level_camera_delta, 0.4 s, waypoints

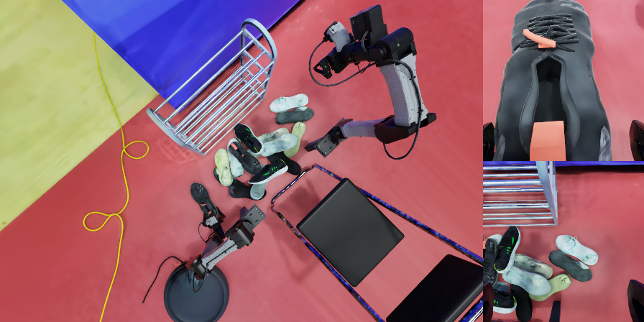R 304 711 409, -34 88 34, 72 0 70, 98. L -202 1387 -259, -42 54 73, 87 -1 50, 98. Camera 1432, 0 100 6, 100 0 0

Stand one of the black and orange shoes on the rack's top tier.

R500500500 L487506508505499503500
